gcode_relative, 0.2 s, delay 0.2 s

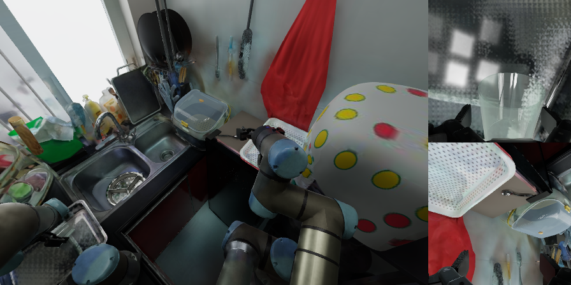R 376 -228 617, 85 1 -52, -1 100 1, 88. L 142 598 224, 24 -14 -96, 49 87 0, 88. Camera -115 -70 1104, 66 -1 -75, -2 -100 0

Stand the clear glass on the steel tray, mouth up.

T2 G91 G1 X-2.3 Y1.7 Z0.1 A-4.2 B-7.2 C0.5 S87.6
